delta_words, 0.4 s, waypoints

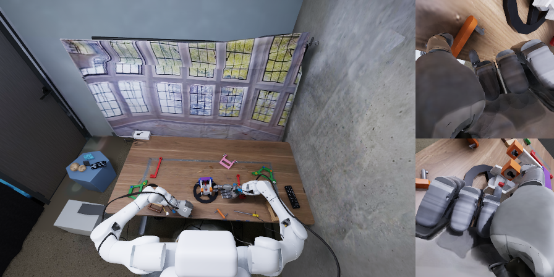R 68 1179 537, -100 0 -10, 0 -100 1, 43, tips -57 -142 233, -53 -194 234, -23 -147 130, -4 -151 127, 16 -156 123. L -124 1265 415, 12 87 48, 97 -1 -24, 34, tips -70 145 224, -69 189 224, -30 149 127, -9 149 125, 11 154 120. Camera 1293, 1 76 65, 100 -1 0

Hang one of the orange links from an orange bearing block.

R right 0 tipaway 0 open 3t500500500i500501500r500500500 L right 3 down 12 away 9 tipaway 0 close 1t500500500i500500500
